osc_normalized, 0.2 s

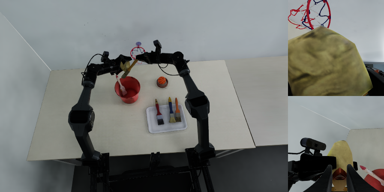R 520 23 342, 31 92 -23, 38 -34 -86, 18. L 517 102 300, 52 -74 -42, 2 -48 88, 85. Camera -118 12 1071, 47 -1 -88, -5 -100 -2

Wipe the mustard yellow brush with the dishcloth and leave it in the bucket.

[-0.001, 0.000, 0.002, 0.000, 0.000, 0.000, 0.87, -0.060, 0.083, -0.053, 0.000, 0.000, 0.000, -0.41]
